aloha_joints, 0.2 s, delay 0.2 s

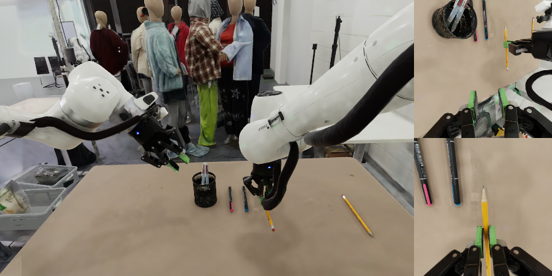R joints 81 -2 -57 -134 -3 134 25, 460 -199 68, 0 0 -100, 6 -100 0, 6. L joints -24 -12 -5 -130 -45 129 -4, 431 43 228, 0 -62 -79, 0 -79 62, 31. Camera -148 -82 579, 90 7 -43, 5 -100 -7
[-0.425, -0.203, -0.091, -2.264, -0.784, 2.257, -0.062, 0.39, 1.421, -0.041, -0.988, -2.339, -0.058, 2.335, 0.438, 0.08]

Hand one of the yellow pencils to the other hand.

[-0.425, -0.203, -0.091, -2.264, -0.784, 2.257, -0.062, 0.38, 1.432, -0.108, -0.977, -2.348, -0.010, 2.350, 0.436, 0.00]
